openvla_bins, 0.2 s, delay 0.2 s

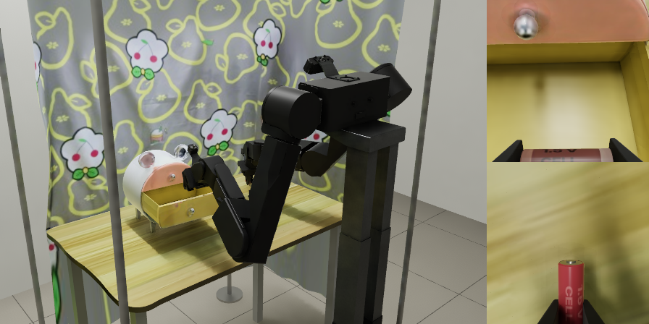R 25 81 2176, -10 80 59, 94 -11 31, 13. L -168 74 1772, -41 37 84, 85 -19 50, 50. Camera 878, 0 -94 -34

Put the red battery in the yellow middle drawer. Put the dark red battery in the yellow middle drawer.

128 128 128 128 128 128 0 109 128 134 123 130 127 101
